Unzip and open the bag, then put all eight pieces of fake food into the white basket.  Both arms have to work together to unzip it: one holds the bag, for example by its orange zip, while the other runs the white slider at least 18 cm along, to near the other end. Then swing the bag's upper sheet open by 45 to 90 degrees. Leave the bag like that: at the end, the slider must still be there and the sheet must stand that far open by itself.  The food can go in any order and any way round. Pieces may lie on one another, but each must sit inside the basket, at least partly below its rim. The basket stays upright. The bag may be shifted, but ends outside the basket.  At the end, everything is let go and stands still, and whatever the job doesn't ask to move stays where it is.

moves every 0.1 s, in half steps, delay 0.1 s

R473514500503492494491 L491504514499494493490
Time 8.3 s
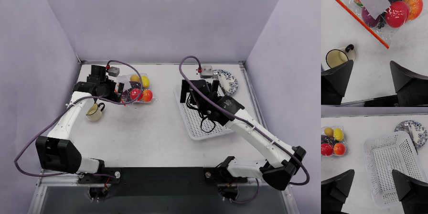C559 R533659374497548587600505501085 L433684384511580559596506474085

R446530500506484492491 L482506528496488484490
R425542504509476486493 L476510541497484479492
R432528508512480489500 L480502540498484480500
R431518514516482491490 L485496543501484477489
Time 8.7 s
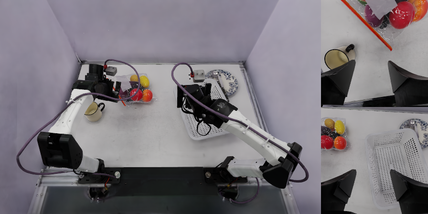C559 R525668372491551586599499511076 L429688387511582556598500481076

R430512515522482491490 L491490549503484473490
R417518513523478490492 L483490556503482470492
R433514513522482491500 L487492548504484475500
R431510517523484493490 L488494546504484475490
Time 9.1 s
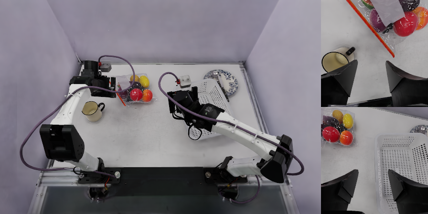C559 R514674372483548586597492523066 L426689393514583555599490490066

R428506517526484493491 L491490549504484472490
R416514515527480491493 L483488559503482470492
R430512512523484493500 L484490553504484475500
R431510514526486493490 L485494549502484476489
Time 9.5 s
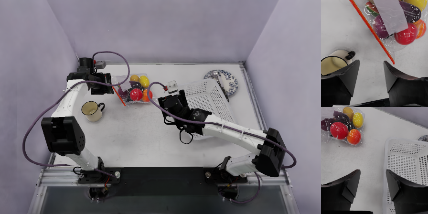C559 R504681372477544587593484533058 L422690399518582554598480499056

R428504517527486494490 L488494546503484473490
R416510512531482493493 L483490556501482472492
R430510510524486494500 L484492547501484475500
R432508511527486494490 L484494545501484475489
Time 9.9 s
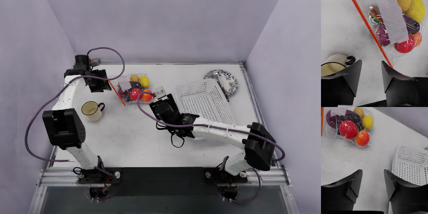C559 R495685373472540587589476540048 L420691404521581554596472506046

R427502512529486496490 L487496542497484473489
R416508512533484494492 L482496549497482470492
R432508508527488494500 L484496542497484476500
R432508508529488496500 L484502533495484474500
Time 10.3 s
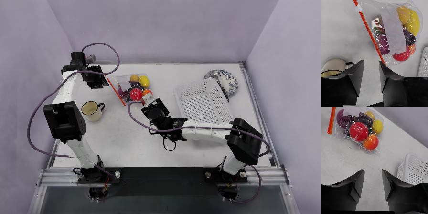C559 R483693373465534587581465547038 L416692411524580555591462516036

R429502511530488497500 L487500533494484473500
R416506509533486497500 L483496543494482470500
R428502507527488497500 L484498536495484474500
R423492508530488500500 L485502530491484473500
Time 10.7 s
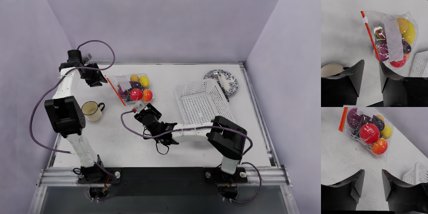C559 R474702373460530587574454550038 L413694417527579555585454524036

R415476510534488504500 L486502529490484471500
R403474513538488506500 L483496537491482470500
R416478506532490506500 L485500530493484474500
R429474511528492504500 L491506522491486476500
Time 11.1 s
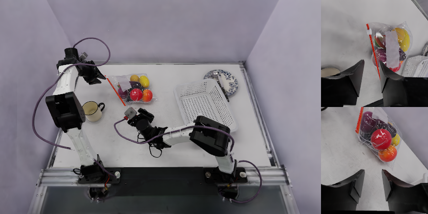C559 R464708374455524586567445550038 L409695423530578555578447533036

R440462517525494510500 L498506521492490480500
R441454524524496511500 L499502525494492481500
R448464520521496511500 L499504523495492483500
R455470516517496509500 L498504515495492483500
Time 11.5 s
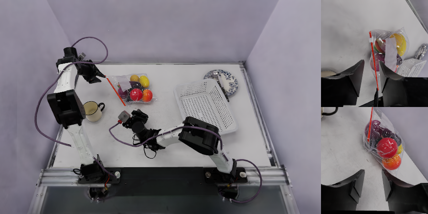C559 R457708376453518586564440547038 L409697427532578554573444538036

R460470512514496509500 L498502510495494486500
R461468511512496510500 L497498511496494487500
R461466511512496510500 L495498513498494489500
R464470511512496510500 L497500511498496489500
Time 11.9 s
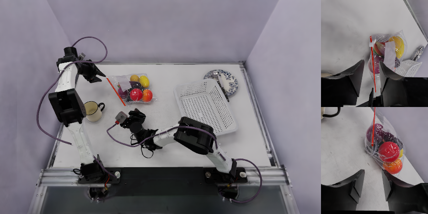C559 R455709377452516586563437546038 L408698429533578553570442541036

R464472511511496509500 L497500508498496489500
R470472509509496510500 L497498506499496490500
R473468506508498512500 L499496501499498490500
R477464505508498512500 L500494500500498492500
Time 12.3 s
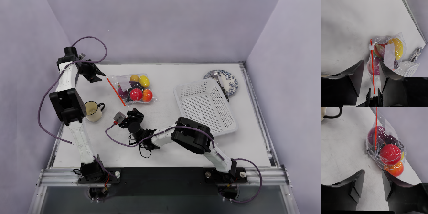C559 R453710378452515586562436545038 L408699430534578553568441543036

R480464505507498513500 L500494500500500492500
R480466505507498513500 L499494501502500493500
R480468505507498513500 L499496501
R481470503505498512500
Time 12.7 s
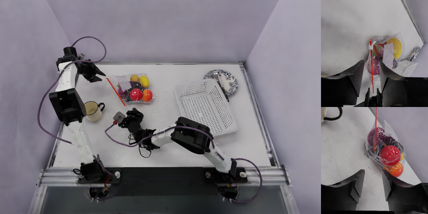C559 R452708378451512587563436544038 L408699430535577553567439544036

R487480501504498507500
R494492500
hold
hold
